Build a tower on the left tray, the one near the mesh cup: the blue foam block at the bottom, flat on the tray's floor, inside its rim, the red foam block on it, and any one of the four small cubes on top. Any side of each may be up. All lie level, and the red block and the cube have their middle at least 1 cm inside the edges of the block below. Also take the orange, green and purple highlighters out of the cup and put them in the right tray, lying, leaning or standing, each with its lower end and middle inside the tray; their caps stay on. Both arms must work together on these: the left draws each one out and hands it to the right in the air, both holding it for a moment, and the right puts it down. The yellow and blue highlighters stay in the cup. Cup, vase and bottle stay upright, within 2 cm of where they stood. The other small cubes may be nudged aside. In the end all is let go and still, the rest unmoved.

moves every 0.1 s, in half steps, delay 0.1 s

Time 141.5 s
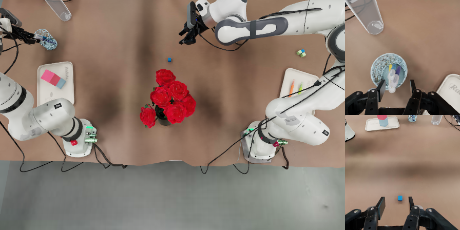C577 R510723408436577500500500600050e646639347 L299748429531589534574500433052e342623331

L488516523
L488514523
L488514523
L490514522
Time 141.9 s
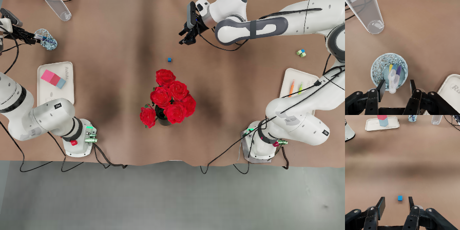C577 R510723408436577500500500600050e646639347 L298749430530589535574501433052e342624332

L494512515
L495506509
L496502503
L496496498
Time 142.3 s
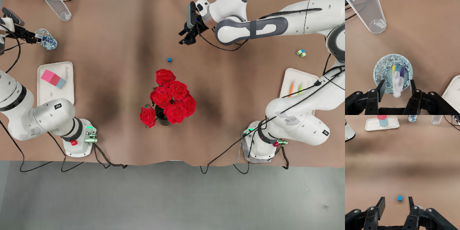C577 R510723408436577500501500600050e646639347 L298751433529589535574503433052e342625334

L499494497
L500496496
L500496496
L501496494
L501496494
L503496495
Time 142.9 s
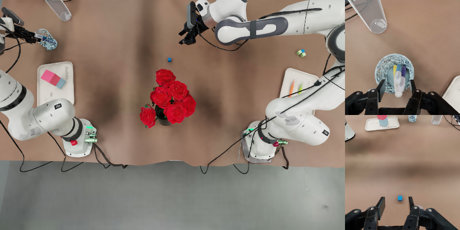C577 R510723408436577500501500600050e646639347 L297751433528589535574503433052e341625334

L505496496
L505496496
L505496496
L505496496
L505498496
L505500496
L505500496
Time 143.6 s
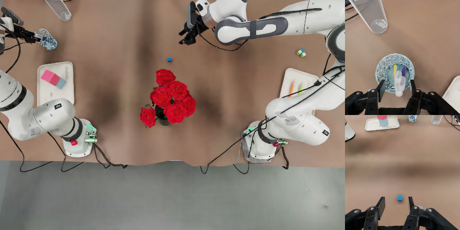C577 R510723408436577500501500600050e646639347 L297750433528589535574503433052e342625334

L505500496
hold
hold
hold
